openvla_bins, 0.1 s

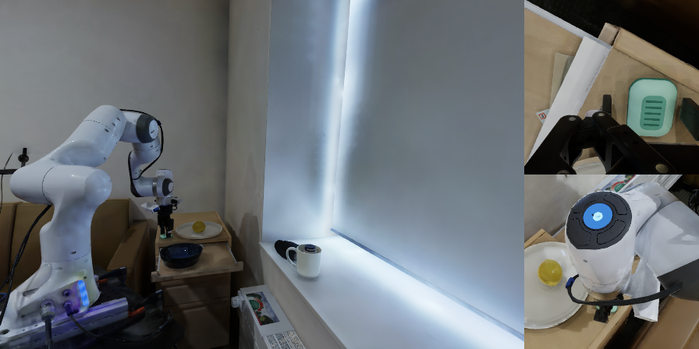R -511 320 1371, -2 99 10, -69 -8 71, 69. Camera 568, 2 -99 -13

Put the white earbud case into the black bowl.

128 130 128 128 128 128 183
